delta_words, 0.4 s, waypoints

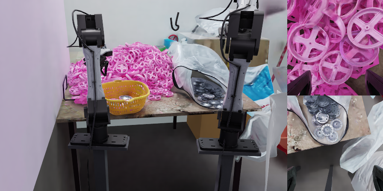R 369 247 1122, 4 90 44, 100 -1 -8, 98. L -218 431 1350, 20 91 36, 79 7 -61, 67. Camera 554, 0 38 92, 100 -1 0

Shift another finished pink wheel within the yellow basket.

R right 0 open 1 L right 89 up 38 near 150 tipnear 12 cw 13 tipleft 9 open 12
